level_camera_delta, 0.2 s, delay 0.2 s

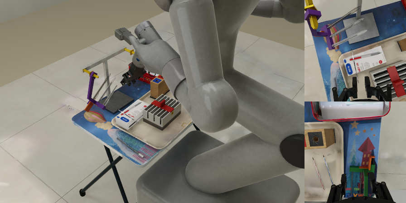R 177 705 1264, -19 98 9, 59 4 81, 42. L -81 645 971, -28 88 39, 79 -1 61, 14. Camera 860, 0 61 80, 100 0 0

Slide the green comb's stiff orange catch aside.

R517504506499499491499 L526490483487506494499
